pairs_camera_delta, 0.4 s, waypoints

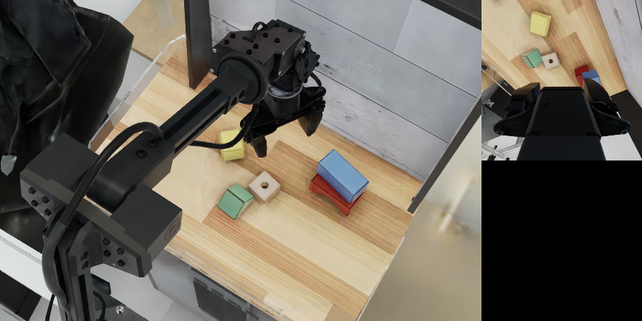R 49 -29 807, 5 52 86, 90 -40 19, 52. Camera 855, 0 -40 -92

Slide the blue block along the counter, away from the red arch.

position x=+73 y=+36 z=+28 rotation rx=+6.8 ry=-11.3 rz=-15.2
